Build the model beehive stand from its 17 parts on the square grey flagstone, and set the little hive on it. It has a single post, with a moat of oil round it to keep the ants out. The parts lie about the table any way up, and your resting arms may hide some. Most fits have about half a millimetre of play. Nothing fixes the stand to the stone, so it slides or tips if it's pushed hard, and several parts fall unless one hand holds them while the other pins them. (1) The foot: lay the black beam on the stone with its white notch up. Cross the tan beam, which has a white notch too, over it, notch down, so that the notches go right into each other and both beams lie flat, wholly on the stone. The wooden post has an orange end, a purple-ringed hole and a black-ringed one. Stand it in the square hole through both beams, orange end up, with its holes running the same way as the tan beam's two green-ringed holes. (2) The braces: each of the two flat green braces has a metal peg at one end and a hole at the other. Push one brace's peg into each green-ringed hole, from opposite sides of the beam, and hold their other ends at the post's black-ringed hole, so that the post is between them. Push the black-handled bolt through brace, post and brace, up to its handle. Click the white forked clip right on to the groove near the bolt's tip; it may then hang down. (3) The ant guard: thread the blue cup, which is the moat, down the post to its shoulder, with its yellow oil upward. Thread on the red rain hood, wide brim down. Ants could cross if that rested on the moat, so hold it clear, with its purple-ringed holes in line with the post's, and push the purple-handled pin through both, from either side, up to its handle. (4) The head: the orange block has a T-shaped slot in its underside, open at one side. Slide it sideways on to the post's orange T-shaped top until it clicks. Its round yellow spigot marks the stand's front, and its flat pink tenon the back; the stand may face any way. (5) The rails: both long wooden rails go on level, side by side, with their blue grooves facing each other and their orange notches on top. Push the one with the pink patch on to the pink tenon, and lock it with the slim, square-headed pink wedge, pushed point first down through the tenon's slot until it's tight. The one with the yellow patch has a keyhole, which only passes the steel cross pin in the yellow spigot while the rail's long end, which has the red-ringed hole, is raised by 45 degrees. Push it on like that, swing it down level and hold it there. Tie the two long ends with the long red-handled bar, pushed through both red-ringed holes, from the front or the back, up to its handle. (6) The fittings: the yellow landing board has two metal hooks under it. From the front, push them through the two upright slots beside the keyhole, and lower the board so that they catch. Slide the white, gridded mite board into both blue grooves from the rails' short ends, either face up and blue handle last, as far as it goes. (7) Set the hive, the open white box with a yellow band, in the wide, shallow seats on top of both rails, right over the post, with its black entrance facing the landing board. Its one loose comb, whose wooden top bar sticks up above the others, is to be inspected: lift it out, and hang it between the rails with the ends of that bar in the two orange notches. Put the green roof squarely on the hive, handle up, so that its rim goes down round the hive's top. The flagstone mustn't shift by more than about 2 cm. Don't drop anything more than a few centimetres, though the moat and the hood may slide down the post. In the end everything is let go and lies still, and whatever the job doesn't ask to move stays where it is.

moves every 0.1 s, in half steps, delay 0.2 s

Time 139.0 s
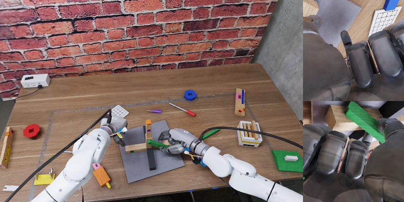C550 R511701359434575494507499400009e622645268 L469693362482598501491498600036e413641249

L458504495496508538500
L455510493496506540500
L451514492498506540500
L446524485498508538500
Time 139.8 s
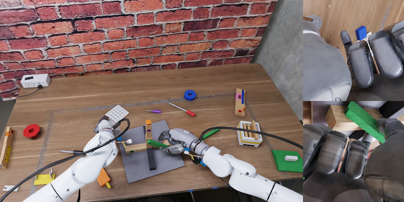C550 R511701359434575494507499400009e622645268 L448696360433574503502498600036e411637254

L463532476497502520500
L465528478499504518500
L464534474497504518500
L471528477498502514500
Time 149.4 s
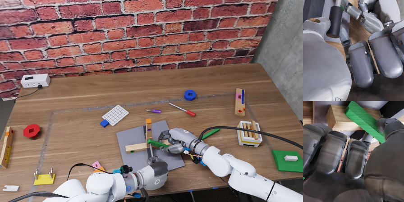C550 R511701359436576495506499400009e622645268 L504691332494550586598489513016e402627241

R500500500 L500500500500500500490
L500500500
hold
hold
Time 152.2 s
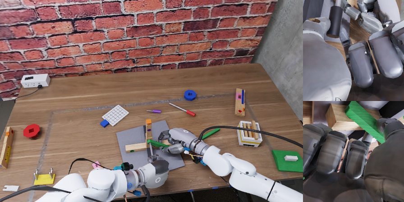C550 R511701359436577495509501400009e622644269 L504690332493552585599492513016e402627244

L494500513
L493500517
L493500517
L493498515
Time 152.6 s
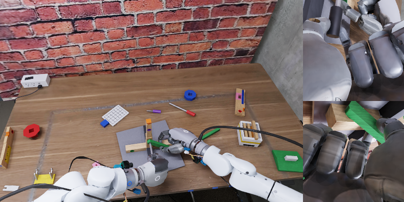C550 R511701359436577495509501400009e622644269 L503690334493552585599492512016e402627245

L494500513
L494500513
L493500515
L493500519
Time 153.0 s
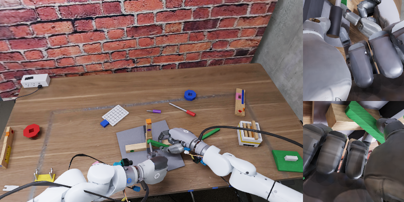C550 R511701359436577495509501400009e622644269 L503690336493552585599492512016e403628246

L493500515
L493500515
L493500517
L493500517
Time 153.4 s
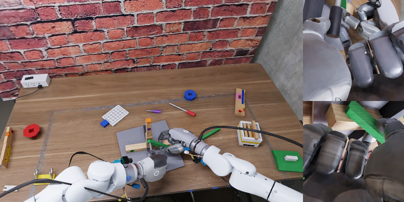C550 R511701359436577495509501400009e622644269 L503690338493552585599492512016e403628247

L493498515
L496498510
L497500508
L495500507
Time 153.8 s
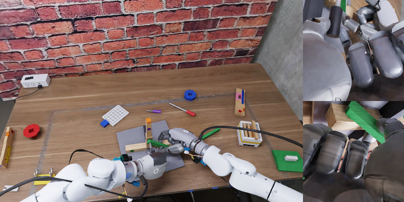C550 R511701359436577495509501400009e622644269 L502690339493552585599492512016e404628248

L495500505
L495500505
L495500505
L495500505
L495498505
L495498505
L497500504
L497500504
L497500504
L497500504
L497500504
L497500504
L497500504
L497500504
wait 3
R500500500500500500519 L498500502502500502519
R500500500500500500519 L498500502502500502519
R500500500500500500513 L498500500500500500516
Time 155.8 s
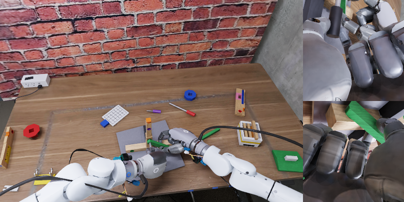C550 R511701359436577495509501400010e622644269 L502690340493552585599492513016e404629248

L506500491
L504502490
L504502490
L506502491
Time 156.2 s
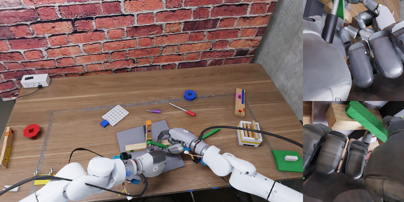C550 R511701359436577495509501400023e623644269 L501690341492550586599493514030e404628248

R514486500 L508492473
R526470502 L509482457
R534462503 L511476445
R532460501 L511476445
R518478499 L510488461
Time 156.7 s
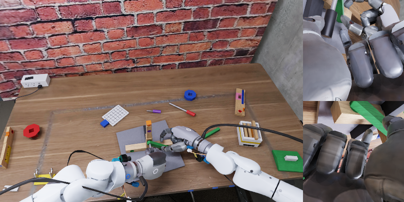C550 R514697360436577495509501400023e625642269 L501687338491551586599493514030e402627246

R507492497 L507498479
R499502494 L504502488
R501502496 L506500491
L506500489
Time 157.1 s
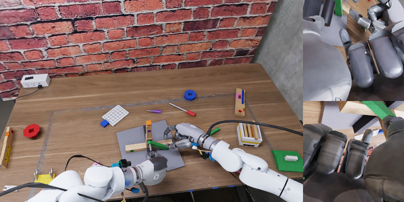C550 R517693360436577495509501400023e628639268 L502685333492551586599493514030e401624244

L506502489
L506502489
L506502489
L506502491
L506502491
L506502491
L506502491
L505502493
L505502493
L505502493
L505502493
L505502493
L505502493
L505500493
L503500494
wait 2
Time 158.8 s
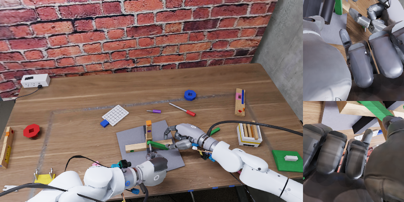C550 R517693360436577495509501400023e629638268 L502685332492551586599493513030e400624244

hold
R527498508502492490500
R556494517505486479500
R552490527509490481500
R550492526509490481500
R559500522508486477500
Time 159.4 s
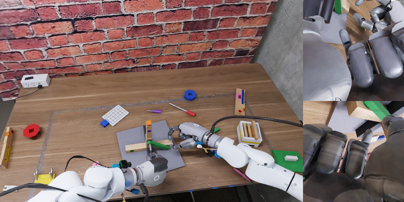C550 R523693361443582492515501401023e631633270 L502685332493551586599493513030e400624244

R552500527507490481500
R552498527507490481500
R561504522508486477500
R551504524507490483500
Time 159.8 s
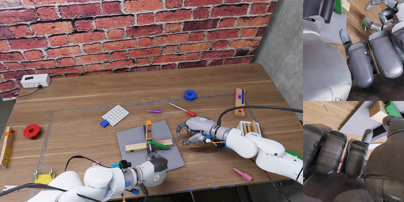C550 R533693364455589492524503403023e635627273 L502685332493551586599493513030e400624244

R551506524507490483500
R559512522508486477500
R553508523507490481500e501494506
R551508524507490483500e497500508
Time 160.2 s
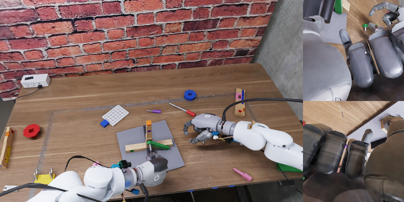C550 R543695367469595492534503406023e636622276 L502685332493551586599493513030e400624244

R555514521507486479500
R551512522507490483500
R541508521506492487500
R540512517505492485500
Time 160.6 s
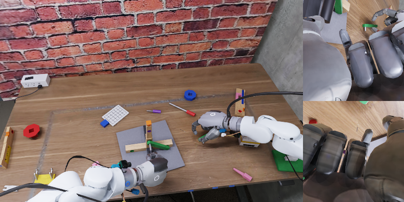C550 R554698370483598495543502410023e636621278 L502685332493551586599493513030e400624244

R538512516504494486500
R530508515504494490500e495508505
R521506509503496492500e494512501
R515504510503498494500
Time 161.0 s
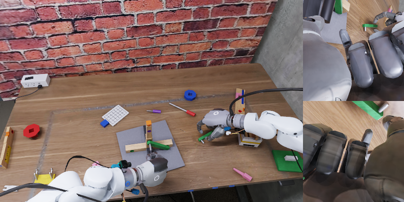C550 R561700372493600497548501412023e636620280 L502685332493551586599493513030e400624244

R513506506
R513506506501498496500
R513506508503496494500
R513504508503496494500
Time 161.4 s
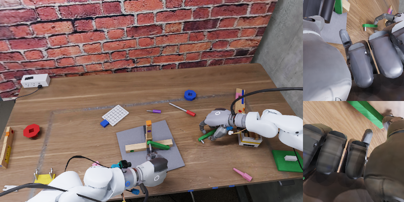C550 R564701373497600498550500413023e635621280 L502685332493551586599493513030e400624244

R511506508
R507502507502498498500
R503500505
hold
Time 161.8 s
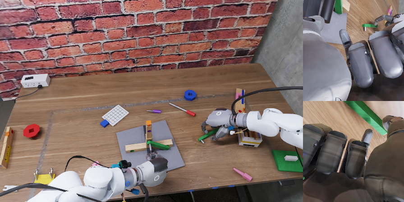C550 R567702374500600499552499415023e635621281 L502685332493551586599493513030e400624244

Re496510499
Re496510499
hold
hold
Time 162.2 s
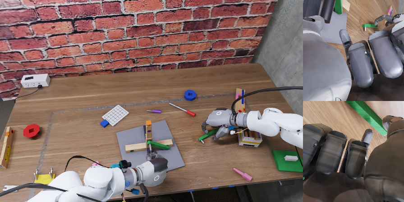C550 R567702374500600500553500415023e634621281 L502685332493551586599493513030e400624244

hold
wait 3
R498516510
R497526518
R495526519500502502500
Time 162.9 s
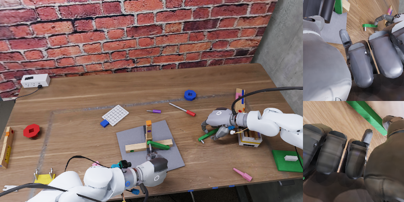C550 R567703375500600500552500415023e634622281 L502685332493551586599493513030e400624244

R497514518
R498512510
R499512508
R497514506
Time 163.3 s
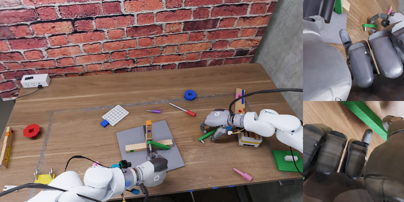C550 R567708378500600500552500414023e631626283 L502685332493551586599493513030e400624244

R497510504
R498508502500500500496
R499510504
R497512504
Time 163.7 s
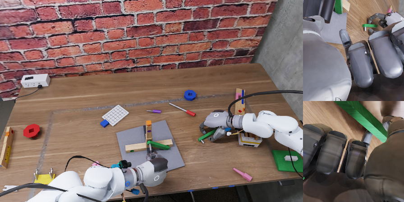C550 R567710378500600499552499414023e630627284 L502685332493551586599493513030e400624244

R500506502502500500479
R500506498500500500479
R500504498500500500493
R500502498500500500493
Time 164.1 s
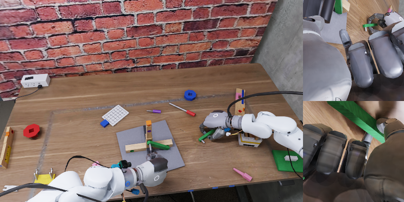C550 R566712379500600500552500414009e629628284 L502685332493551586599493513030e400624244

R500502498500500500493
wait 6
R492476487500504500493 L517488495488500502500
R481450477500508500493 L532474487475498504500
R479444480502506500493 L536458502484498501500
R466460470504510501493 L530456505488500502500
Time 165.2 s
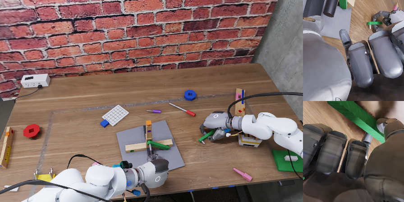C550 R566710377500600499549499413009e631627282 L504685329491559581599495514030e401625246

R457478454502516500493 L527462496481498503500
R447484441502516500493 L526460500481498503500
R447486439502516502493 L521458497481498503500
R449486441502518502493 L514458490479498503500
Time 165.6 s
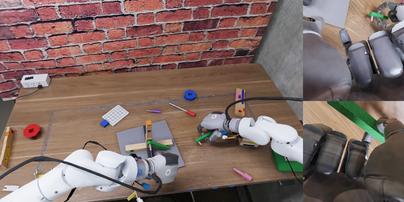C550 R560703370501600501541501409009e636624275 L510678326490570571599499516030e406628258

R450488443502518500493e498526459 L512458490481498503500
R446488443502518502493e490538460 L490458486491498503500
R443488440501518504493 L469456479
R446490443502518502493 L459458477
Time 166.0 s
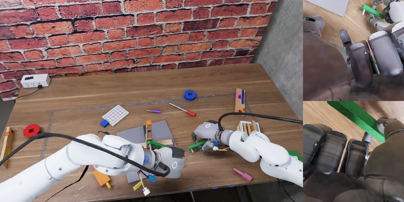C550 R551702359502600502528502404009e636627267 L513671322488579560599503517030e408625267

R445494438502518502493 L456478495514500498500
R441496438501518504493 L452500510525502498500
R442500436499518506493 L448514506522500500500
R443502436497518504493 L450524510521500497500
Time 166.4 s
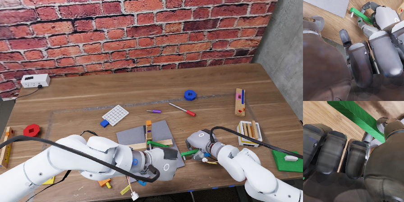C550 R543701349502600505515505401009e632636261 L505665320489575565599501516030e402618260

R443504436497518504493 L448532518523502498500
R443504438499516504493 L446540518520500499500e483470416
R445508440499518504493 L449542516519500497500e491474428
R449512441498518502493 L450544518517500497500
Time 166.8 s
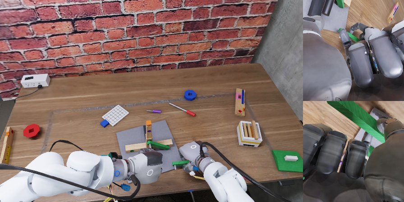C550 R533701338502600506501506400009e622647254 L495669324491563577599497514030e396611243

R452518444496514501493 L450546518514500498500
R466514460498510502493 L464536512511500498500
R478520472498508502493 L479522503e504512478
R487524482498506502493 L492510499e507528483
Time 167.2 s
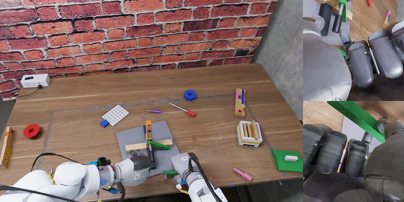C550 R524702328502600506490507401009e610657247 L487675329493552585599493512030e394606234

R490524486500504500493
R493518493 L497498504
R493516495500504500493 L497500504
R494512497 L497500504e510538485
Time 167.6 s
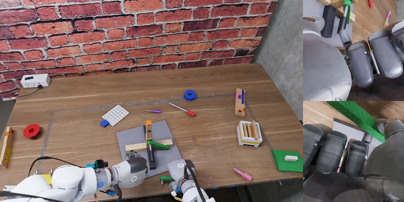C550 R522706324502600506486506401009e605659243 L485677328493551586599493512030e395608230

R494510497500504500493 L497500504e513548480
R495510495 L499498504
R495512495502504500493 L497498506
R498506500 L497500504
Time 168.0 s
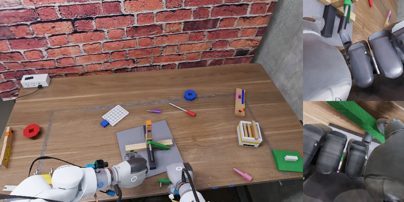C550 R520708323502600505484506401009e602660241 L486677328493551586599493512030e396613228

L497500504e507522493
R499498506 L497500504e507522493
R499498506 L499498504
R501500504 L497498504
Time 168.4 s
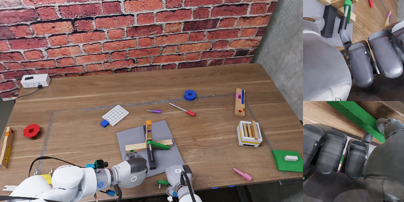C550 R520709322502600506483506402009e601660240 L485677328493551586599493512030e397615228

R501500504 L497498504
R501498504 L497498504
R501498504 L497500504
R501498504 L497500504
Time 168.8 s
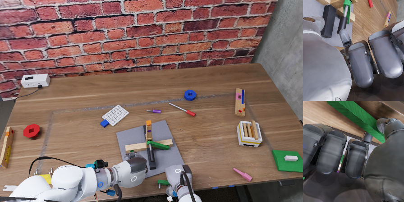C550 R520709322502600506483506402009e601660240 L485677329493551586599493512030e397616227

R501500504
R501500504
R501498504
R501498504
R501500504
R501500504
R501498504
R501498504
R501498504
R501500504
R501500504
R501498504
R501498504
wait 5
R498504502
R498508502
R500510502
R500510502
R500510502
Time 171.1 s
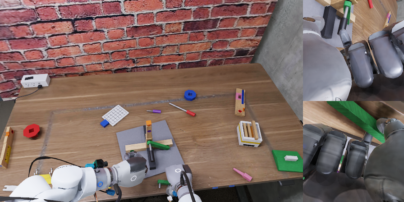C550 R520710322502600506483506402009e601660240 L485677329493551586599493512030e397616227

R498512500
R498508500
R498504500
hold
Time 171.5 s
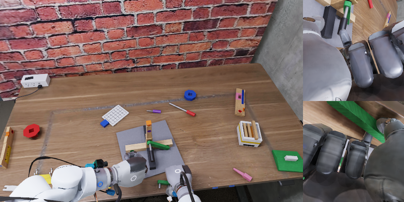C550 R520712323502600507483507402009e601660240 L485677329493551586599493512030e397616227

hold
R500504498
R500504498
R500504498
hold
hold
hold
R500500500
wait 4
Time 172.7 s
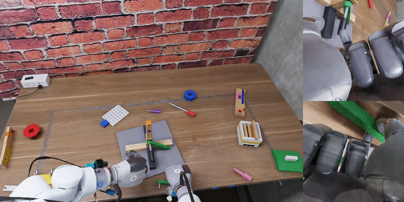C550 R519712323502600507482507402009e601660240 L485677329493551586599493512030e397616227

R500498500500500500519
R500496500500500500519
R500476498500500500513
R497460493
R494444497
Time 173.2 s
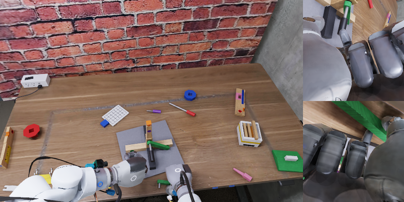C550 R520711323502600506482507402022e600660240 L485677329493551586599493512030e397616227

R496442499
R496464499
R498484502
R500496500
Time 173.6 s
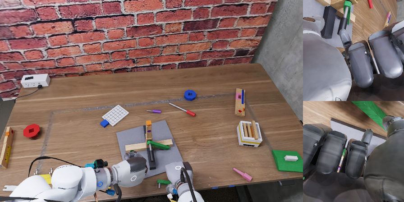C550 R519703322503600506483506402023e600660240 L485677329493551586599493512030e397616227

R500496500
R500496502
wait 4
R526482504500502500500 L509502497495492495500
R551470508500504500500 L517504495489484490500
R561466512500506500500 L524506492487482490500e521552493
R561466512 L526506490488484488500e523554494
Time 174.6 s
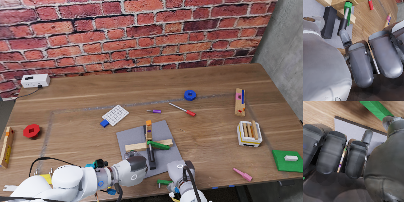C550 R522700322502600506482506402023e602659240 L486678329490553584598491517030e398618227

R563462512e553472488 L528506492486482486500
R563462512e551468486 L524508492488482488500
R565462511502498500500 L526508490487484490500
R567462513 L526510490486484488500
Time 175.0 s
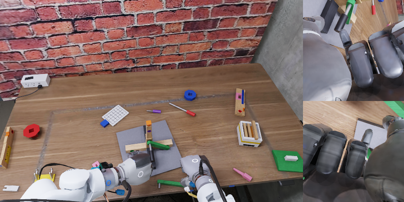C550 R534693324502600505480505402023e612654240 L490679328484562577594485531030e402627226

R564460516504498499500 L526508492488484488500
R537474512 L526512490486480486500
R514488504 L530516489482476483500
L537520486481474483500
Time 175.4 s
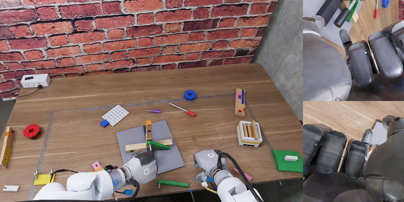C550 R545687326502600506482506402023e624646241 L494681327480570569588481544030e407634225

L537520486479472482500
L537522486479472480500
L535524485481474481500
Re500498488 L535526485479474480500
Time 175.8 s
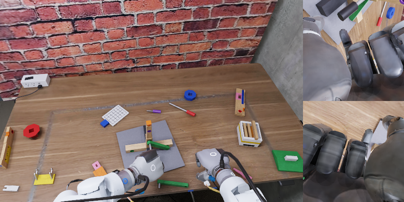C550 R546686327502600507482507402023e626644242 L500684325477580555575478562030e414643223

Re500498488 L535526483479474480500
L535526485479474482500
L535530483479474482500
L537530486481472481500
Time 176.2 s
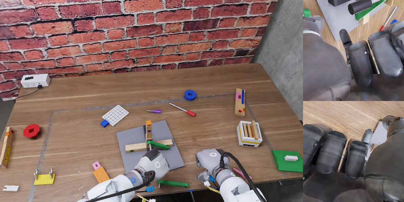C550 R546686326502600506482507402023e625645241 L505688324479589540559479578030e424651219

L537530484479472480500
L537532482479474482500
L535532483479474482500
L533532483481476483500
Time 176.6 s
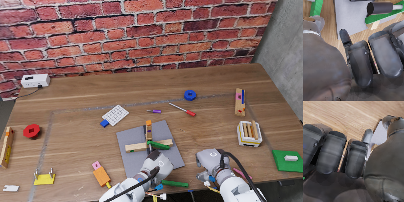C550 R546686326502600506482507402023e625645241 L512693322485596524540484590030e435656215

L529528484482478485500
L525524486486482488500
L520520489489488490500
L516518490491490492500
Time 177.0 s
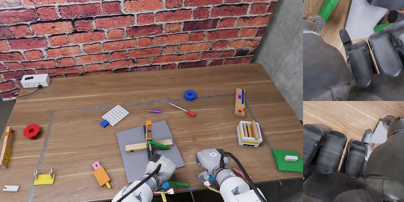C550 R546686326502600506482507402023e625645241 L517698320492599510523492597030e446660211

L511514494493490495500
L513514492493492495500
L513514492491492492500
L511514492491492494500
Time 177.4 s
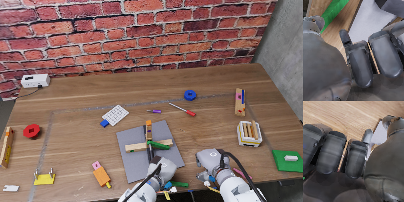C550 R546686326502600506482507402023e625645241 L519701320497600505515496599030e451660209

L507510493494496497500
L505504495
L503502496
L501502496
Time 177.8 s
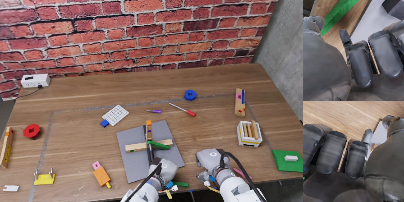C550 R546686326502600506482507402023e625645241 L521703319499600501511499599030e454661208

L501502496
L501502496
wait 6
L499514508
L497524516
L495530517496500501500
L496518514
